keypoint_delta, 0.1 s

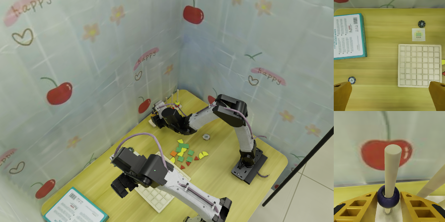R -59 1113 816, -60 40 69, 74 -4 67, 26. L -134 891 378, -37 87 32, 66 1 75, 94. Camera 1211, 0 80 60, 100 0 0

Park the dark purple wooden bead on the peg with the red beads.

R501437501499485506492488499 L500500500500500500500500500
